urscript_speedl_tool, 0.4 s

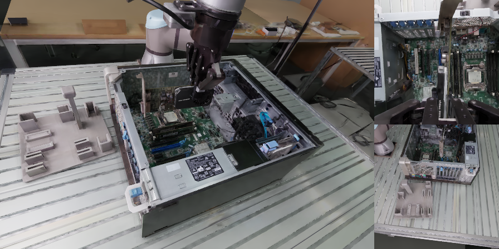R 64 256 346, -3 100 -3, -37 1 93, 16. Camera 491, 13 72 68, 98 -18 0

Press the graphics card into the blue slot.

speedl(in_tool([0.023, 0.004, 0.170, -0.01, 0.01, -0.02]), a=5)
rq_move(254)
